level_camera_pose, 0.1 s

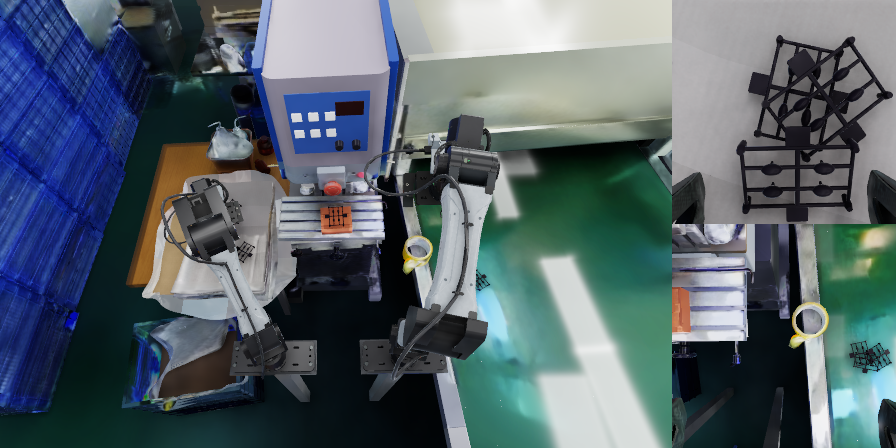R 199 629 455, 0 89 46, 100 0 0, 98. L -385 996 634, -16 87 47, 95 0 32, 81. Camera 1106, -1 85 52, 100 1 0
R550657364500589546600500500098 L404749409484587547595500532081

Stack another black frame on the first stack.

L405753408484587546594500534082
